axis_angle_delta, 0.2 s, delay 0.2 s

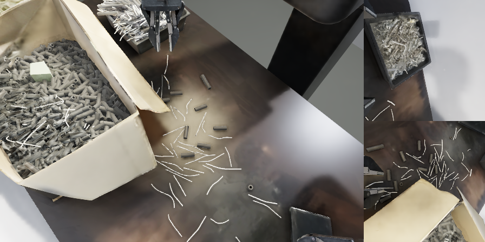R 195 -172 147, 33 40 -86, 76 -65 -1, 22. L 359 335 142, 79 -22 -58, -28 -96 -2, 107. Camera 458 180 620, -31 -34 -89, -75 67 0

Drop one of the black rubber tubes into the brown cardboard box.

right position: -2.1 2.1 -2.4; rotation: -0.48 0.30 0.83 7.2; gripper: 2.1
